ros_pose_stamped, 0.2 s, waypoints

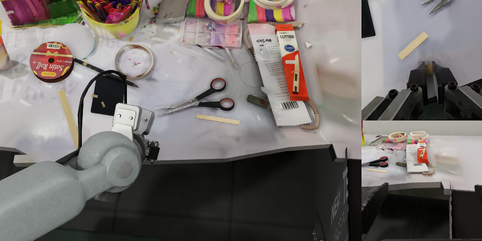R 413 -206 138, 94 16 -30, 15 -99 -3, 100. L 549 170 11, 42 -7 -91, -17 -99 0, 8. Camera 153 58 1113, 38 3 -92, 9 -100 0
right_pose: {position: {x: 0.4132, y: -0.2056, z: 0.1380}, orientation: {x: -0.804, y: -0.054, z: -0.589, w: 0.057}}
right_gripper: {position: 0.1004}
left_pose: {position: {x: 0.5492, y: 0.1698, z: 0.0110}, orientation: {x: 0.973, y: -0.084, z: 0.215, w: 0.018}}
left_gripper: {position: 0.0076}

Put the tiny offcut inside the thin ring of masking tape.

left_pose: {position: {x: 0.5433, y: 0.1687, z: 0.0061}, orientation: {x: 0.974, y: -0.088, z: 0.208, w: 0.019}}
left_gripper: {position: 0.0027}
